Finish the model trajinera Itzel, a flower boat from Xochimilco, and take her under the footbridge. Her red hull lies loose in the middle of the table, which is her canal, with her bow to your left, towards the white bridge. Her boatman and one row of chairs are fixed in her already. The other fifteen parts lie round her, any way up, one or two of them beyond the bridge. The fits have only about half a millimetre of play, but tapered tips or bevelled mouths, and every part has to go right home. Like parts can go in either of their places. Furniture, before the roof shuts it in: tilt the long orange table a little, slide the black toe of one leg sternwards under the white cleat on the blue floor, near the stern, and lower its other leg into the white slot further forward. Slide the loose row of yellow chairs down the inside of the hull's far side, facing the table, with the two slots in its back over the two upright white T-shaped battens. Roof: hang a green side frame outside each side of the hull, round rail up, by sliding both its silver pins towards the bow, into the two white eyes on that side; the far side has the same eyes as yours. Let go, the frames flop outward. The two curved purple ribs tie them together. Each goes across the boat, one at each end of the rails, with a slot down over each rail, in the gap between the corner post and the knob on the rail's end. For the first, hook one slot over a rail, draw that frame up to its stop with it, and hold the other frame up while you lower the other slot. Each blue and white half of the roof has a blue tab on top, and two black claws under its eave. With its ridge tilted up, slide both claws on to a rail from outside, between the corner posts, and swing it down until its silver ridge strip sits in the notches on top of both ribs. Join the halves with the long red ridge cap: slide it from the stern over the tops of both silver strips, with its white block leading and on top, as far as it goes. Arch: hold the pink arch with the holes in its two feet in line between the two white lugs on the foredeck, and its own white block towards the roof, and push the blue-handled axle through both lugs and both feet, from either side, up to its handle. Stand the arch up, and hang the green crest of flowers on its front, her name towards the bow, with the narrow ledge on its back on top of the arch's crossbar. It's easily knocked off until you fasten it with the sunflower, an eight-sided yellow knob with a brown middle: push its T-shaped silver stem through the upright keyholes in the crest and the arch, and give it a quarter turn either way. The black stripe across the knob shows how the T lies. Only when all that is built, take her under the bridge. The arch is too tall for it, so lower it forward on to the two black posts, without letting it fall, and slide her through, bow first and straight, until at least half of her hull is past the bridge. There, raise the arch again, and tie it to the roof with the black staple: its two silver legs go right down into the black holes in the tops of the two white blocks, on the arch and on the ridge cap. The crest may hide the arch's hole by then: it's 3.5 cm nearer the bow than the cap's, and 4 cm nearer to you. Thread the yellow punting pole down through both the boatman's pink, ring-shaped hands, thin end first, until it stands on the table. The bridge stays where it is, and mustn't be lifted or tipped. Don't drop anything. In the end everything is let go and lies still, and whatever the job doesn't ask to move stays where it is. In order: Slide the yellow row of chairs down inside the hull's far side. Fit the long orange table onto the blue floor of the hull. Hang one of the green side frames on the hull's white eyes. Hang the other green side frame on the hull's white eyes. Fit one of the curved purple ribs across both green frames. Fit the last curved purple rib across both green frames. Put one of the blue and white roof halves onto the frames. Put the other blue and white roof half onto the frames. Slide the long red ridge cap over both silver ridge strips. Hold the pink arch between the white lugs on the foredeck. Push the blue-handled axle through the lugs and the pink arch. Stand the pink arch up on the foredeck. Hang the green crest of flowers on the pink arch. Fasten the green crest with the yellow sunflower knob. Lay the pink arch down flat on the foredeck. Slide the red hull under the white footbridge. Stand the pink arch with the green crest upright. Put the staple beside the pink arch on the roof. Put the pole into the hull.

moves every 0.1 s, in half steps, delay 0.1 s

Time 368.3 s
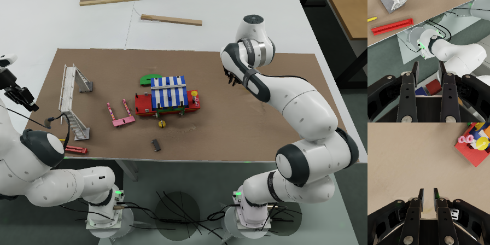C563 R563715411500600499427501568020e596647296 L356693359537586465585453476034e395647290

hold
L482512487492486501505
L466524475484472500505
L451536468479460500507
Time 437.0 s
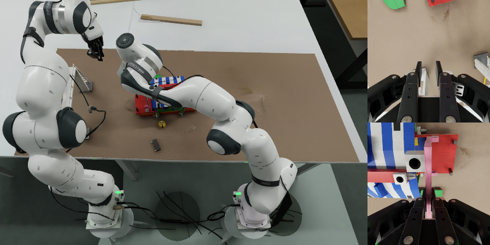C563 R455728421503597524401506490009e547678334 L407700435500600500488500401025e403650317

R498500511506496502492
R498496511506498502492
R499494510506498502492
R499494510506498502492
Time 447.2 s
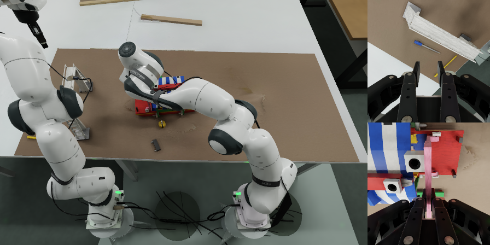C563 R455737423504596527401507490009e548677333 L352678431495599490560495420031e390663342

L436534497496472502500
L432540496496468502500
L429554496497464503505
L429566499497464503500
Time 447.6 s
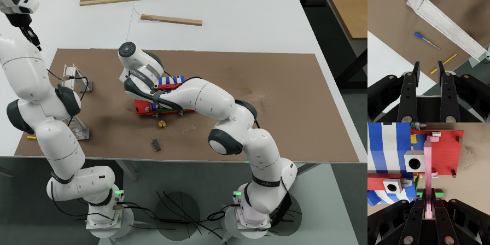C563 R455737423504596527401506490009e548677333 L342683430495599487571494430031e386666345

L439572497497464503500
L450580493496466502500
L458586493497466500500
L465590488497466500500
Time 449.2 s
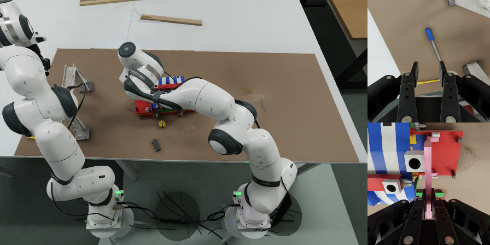C563 R455737423503596527401506490009e548677333 L327729431499598479598497479038e385664342

L506564484500482500500
L508568485500480500500
L505574488501478501500
L504586490501476501500
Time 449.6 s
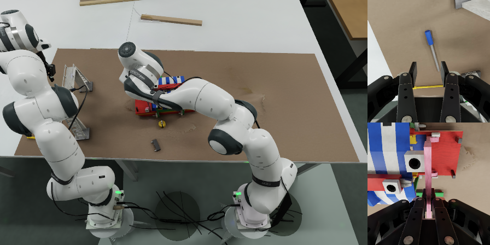C563 R455737423503596527401506490009e548677333 L327740430500597478599497489040e386664342

L504568490500482500500
L502574491500482500500
L502578494499480501500
L501588496500478503500
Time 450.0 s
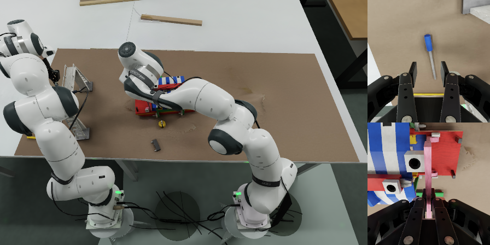C563 R455737423503596527401506490009e548677333 L327751429502597477600498499040e385665343

L501568496499484501500
L500564494499486501500
L500554494501488501500
L500552494501488501500
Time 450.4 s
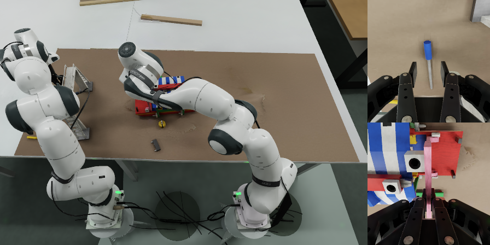C563 R455737423503596526401506490009e548677333 L328762429503597476600499508040e385666345

L500538494501492501500
L500534494500494500500
L500530494
L500528494503496500500
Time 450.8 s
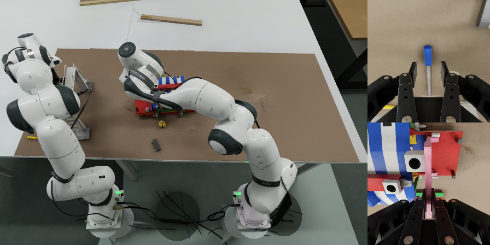C563 R455737423503596526401506490009e548677333 L328768428503597476599500512040e385667346

L498526496
L500524494
L500522494
L500522494
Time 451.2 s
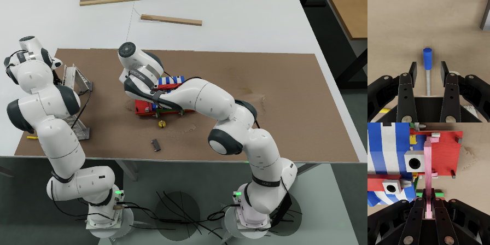C563 R455737423503596526401506490009e548677333 L328771427503597476599500513040e385668346

L500522494
L500516494
L500512497
L500506497
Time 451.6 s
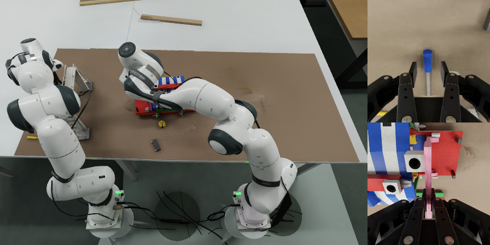C563 R455737423503596526401506490009e548677333 L328773427503597476599500513040e385668346

L500504500
L500504500
L500504500
L499504499
hold
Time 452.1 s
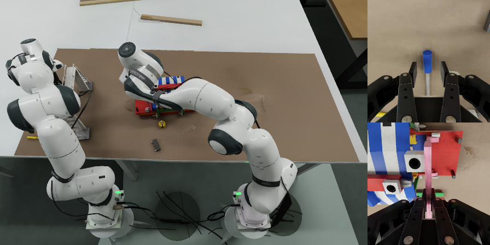C563 R455737423503596526401506490009e548677333 L328774427503597477599500514040e385668346

hold
hold
hold
hold
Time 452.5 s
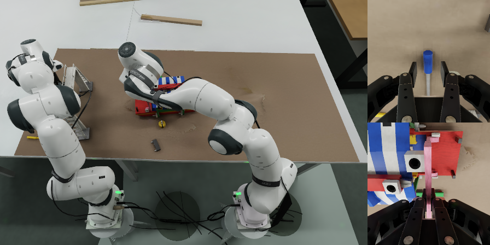C563 R455737423503596526401506490009e548677333 L328774427503597477599500514040e385668346

L500510494
L499520492
L499526489
L498526490
L499524492
L500520494
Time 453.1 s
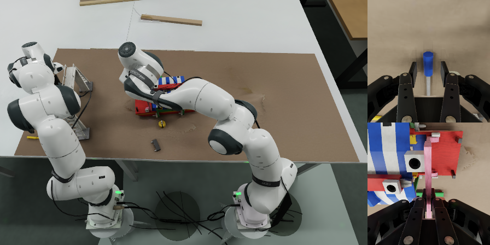C563 R455737423503596526401506490009e548677333 L328778425503597477599500515040e385668346

L500518497
L500516497
L500518497
L499514499
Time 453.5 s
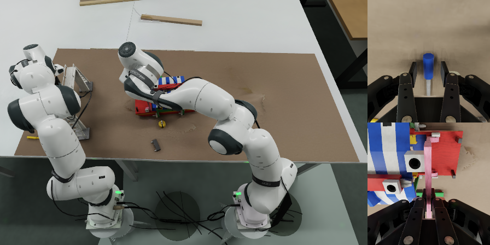C563 R455737423503596526401506490009e548677333 L328780425503597477599500515040e385668347

L500508500
L499504501
hold
hold
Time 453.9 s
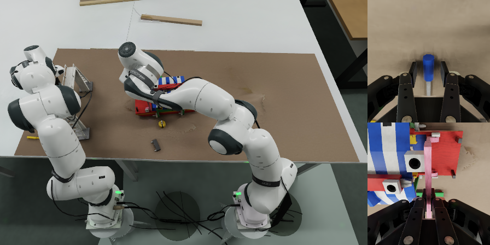C563 R455737423503596526401506490009e548677333 L328781424503597477599500515040e385668347

L499502501499502499460
L499502501499500499460
L499502501499500499460
L499500501499500499475
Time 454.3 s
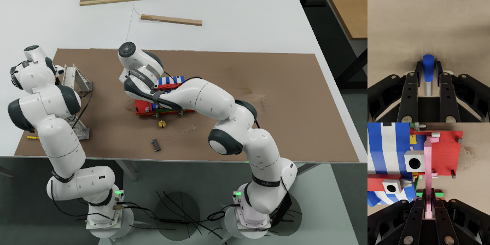C563 R455737423503596526401506490009e548677333 L328782424503597477599500514021e385668347

L499500501499500499485
L499500501499500499485
L499500501499500499485
hold
hold
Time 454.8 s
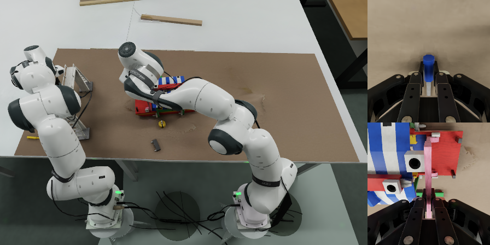C563 R455737423503596527401506490009e548677333 L328782424503597477599500514016e385669347

hold
hold
hold
hold
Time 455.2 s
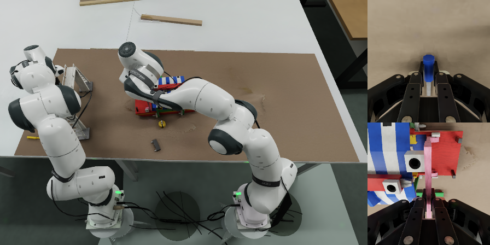C563 R455737423503596527401506490009e548677333 L327782424504597476599500514016e385669347

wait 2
L503488500
L503474500
L495440490501500496490
L486410480501500493490
L481372467494502495490
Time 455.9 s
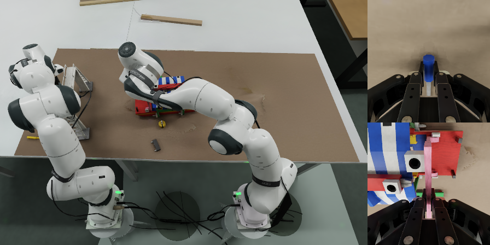C563 R455737423503596527401506490009e548677333 L327779424505597476599499514016e384669347

L479346460487504497490
L479332457479508503490
L475330456472510507490
L476334458469510510490
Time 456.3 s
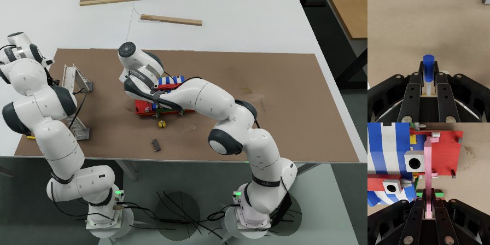C563 R455737423503596527401506490009e548677333 L325758420508595469599495512016e383666343

L475338462468510512490
L497346470472510507490
L519354482475508504490
L541388499482506500490
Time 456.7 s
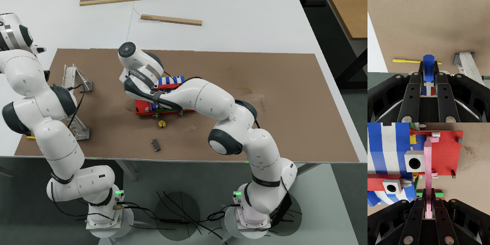C563 R455737423503596527401506490009e548677333 L326734413507590457600497508016e383666344

L556416512489504498490
L563440519493502496490
L549462517
L558472519500496494490
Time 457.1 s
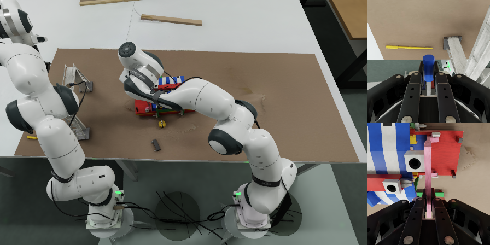C563 R455737423503596527401506490009e548677333 L335720414509587452600493505016e384668346

L568476523504492493490
L582476525505490491490
L566478519504492496490
L572482518505492494490
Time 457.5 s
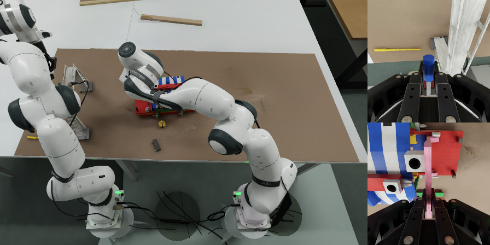C563 R455737423503596527401506490009e548677333 L345717417515587453599486506016e385669347

L579482516507490493490
L592482517509490490490
L576484508507490493490
L580488506507490493490
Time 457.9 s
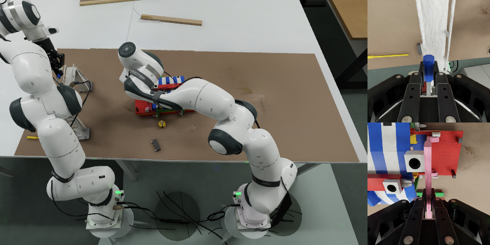C563 R455737423503596527401506490009e548677333 L356716422521588457598479506016e386668347

L586492509508490491490
L596496513511488488490
L577498509509490492490
L577502509511490491490
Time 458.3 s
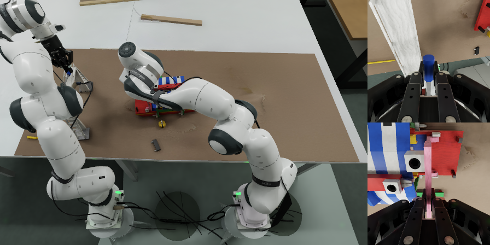C563 R455737423503596527401506490009e548677333 L368715425528587460596472506016e388666345

L583504512511488491490
L593506516513488488490
L577506509509488492490
L580506509511488491490
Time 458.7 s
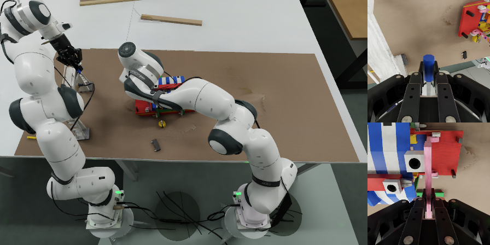C563 R455737423503596527401506490009e548677333 L379715429535587465593465506016e390664343

L584508510511488491490
L593510516513488488490
L576508508509488492490
L577510509509488490490
